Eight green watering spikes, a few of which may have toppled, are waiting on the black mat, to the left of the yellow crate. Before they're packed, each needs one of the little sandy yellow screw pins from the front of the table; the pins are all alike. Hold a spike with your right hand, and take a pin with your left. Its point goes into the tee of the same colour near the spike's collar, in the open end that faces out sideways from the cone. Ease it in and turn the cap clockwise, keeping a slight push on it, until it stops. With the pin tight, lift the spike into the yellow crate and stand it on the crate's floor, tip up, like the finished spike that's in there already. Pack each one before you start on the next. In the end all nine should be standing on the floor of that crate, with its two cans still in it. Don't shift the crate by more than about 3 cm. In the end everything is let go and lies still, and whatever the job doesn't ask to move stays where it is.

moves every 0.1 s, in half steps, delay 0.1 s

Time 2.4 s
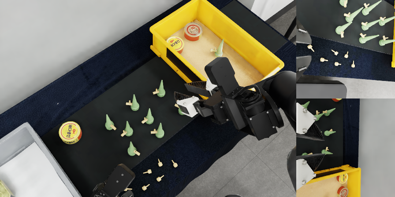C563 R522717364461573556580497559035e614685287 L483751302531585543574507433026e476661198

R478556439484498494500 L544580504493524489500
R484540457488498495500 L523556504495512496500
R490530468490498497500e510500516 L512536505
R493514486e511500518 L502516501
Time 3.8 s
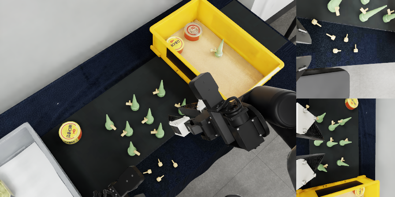C563 R518728353464581547580500560035e615685289 L491766304541584535564501423026e480667209

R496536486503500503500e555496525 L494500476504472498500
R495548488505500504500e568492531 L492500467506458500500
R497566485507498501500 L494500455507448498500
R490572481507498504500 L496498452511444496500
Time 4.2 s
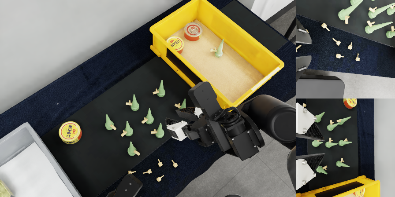C563 R516734352463578551581500559035e623684293 L489765300531583547580504440026e482667199

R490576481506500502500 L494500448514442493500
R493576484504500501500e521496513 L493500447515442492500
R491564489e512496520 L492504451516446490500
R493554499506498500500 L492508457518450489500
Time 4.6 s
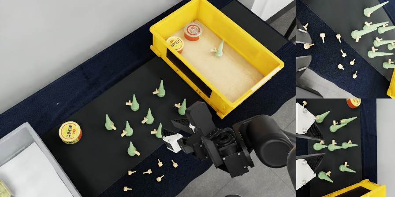C563 R514748350461575554581500559035e628683293 L486765292511575565597505478026e492666183

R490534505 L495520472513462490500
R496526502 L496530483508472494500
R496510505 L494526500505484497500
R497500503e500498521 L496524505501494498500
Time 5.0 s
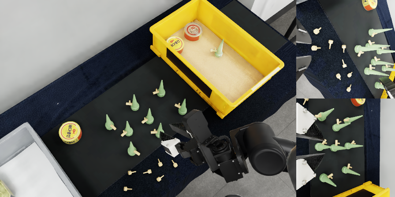C563 R513755350461574555581499559035e628683295 L486768288498569573600501503026e501668178

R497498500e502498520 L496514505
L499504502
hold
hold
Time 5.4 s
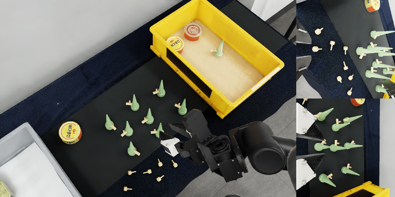C563 R512755351460573555581499559035e628683297 L485771289496568573600501504026e503670181

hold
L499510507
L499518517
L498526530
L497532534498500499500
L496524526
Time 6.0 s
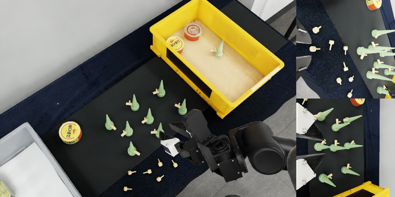C563 R512755351460573555581499559035e628683297 L485775293497569573600500504026e504673185

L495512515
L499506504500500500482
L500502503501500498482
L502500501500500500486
